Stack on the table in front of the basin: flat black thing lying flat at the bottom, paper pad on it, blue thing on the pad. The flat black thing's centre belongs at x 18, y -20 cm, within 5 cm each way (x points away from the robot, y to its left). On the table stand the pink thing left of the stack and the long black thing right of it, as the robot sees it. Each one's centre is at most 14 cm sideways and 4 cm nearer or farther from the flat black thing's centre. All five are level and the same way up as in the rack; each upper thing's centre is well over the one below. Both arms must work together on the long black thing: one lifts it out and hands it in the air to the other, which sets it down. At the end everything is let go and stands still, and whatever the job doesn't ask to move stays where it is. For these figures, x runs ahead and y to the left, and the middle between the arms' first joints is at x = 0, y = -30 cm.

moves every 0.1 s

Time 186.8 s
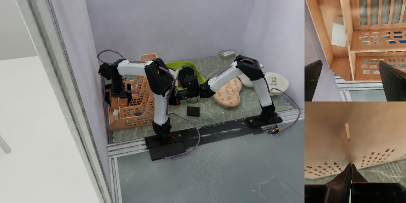C542 R513713478405532503502499600000 L449704467493597522599504514090

L501502512500489498500
L499502510500491499500
L498501509500491500500
L497500509500492500500
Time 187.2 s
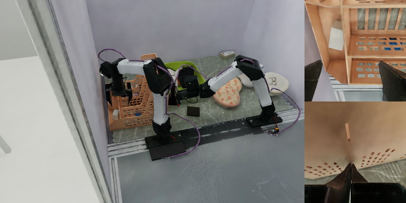C542 R513713478405532503502499600000 L450704470493598521598503519090

L497501510501492500500
L497501509501493500500
L497501507501493500500
L497501506501495501500
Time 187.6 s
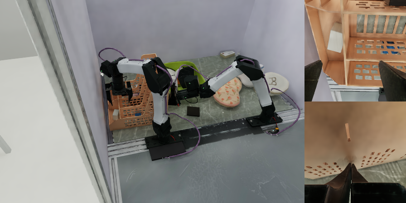C542 R513713478405532503502499600000 L450704471493598520597503523090

L496500505501496501500
L497501504501496501500
L496501504501497501500
L496501504501497501500
